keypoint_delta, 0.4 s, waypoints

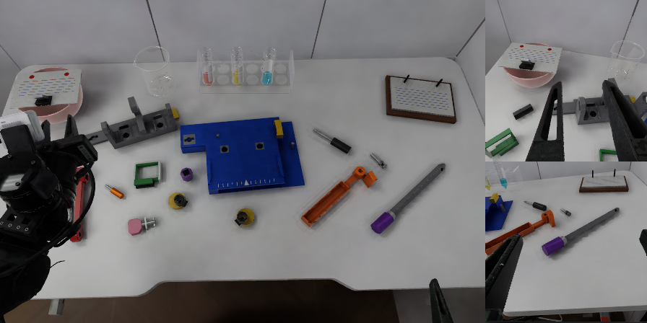R 346 549 65, 0 5 100, 100 4 0, 94. L -296 459 303, -24 13 96, 97 -5 25, 31. Camera 696, 0 89 46, 100 0 0

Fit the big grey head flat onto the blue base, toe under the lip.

L571615615477511496487507492
